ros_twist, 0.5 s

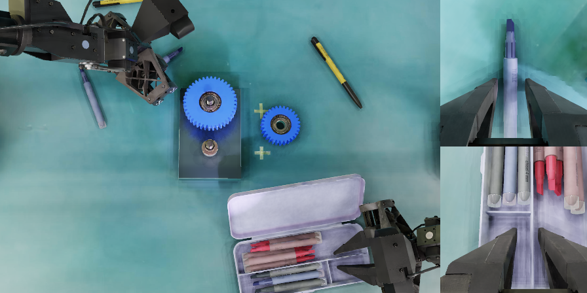R -173 -204 16, -13 67 -73, 98 19 -1, 16. L 147 96 14, 24 -32 -91, -80 -60 0, 21. Camera -160 5 804, 21 -2 -98, 0 -100 2

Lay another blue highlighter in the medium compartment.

right_twist: {linear: {x: 0.000, y: 0.000, z: 0.000}, angular: {x: 0.00, y: 0.00, z: 0.00}}
right_gripper: {position: 0.016}
left_twist: {linear: {x: 0.004, y: 0.002, z: 0.007}, angular: {x: 0.01, y: 0.00, z: 0.00}}
left_gripper: {position: 0.000}
